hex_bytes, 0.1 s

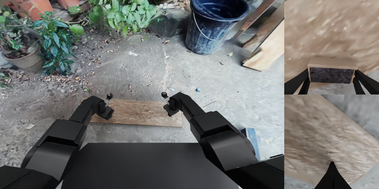R 178 742 299, -1 100 -1, 85 2 53, 0. L -227 738 284, 2 100 2, 90 -1 -43, 72. Base. Camera 774, 0 87 50, 100 0 0

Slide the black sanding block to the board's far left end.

800800800800800800FFF8027247EC81B8197DC492800800800
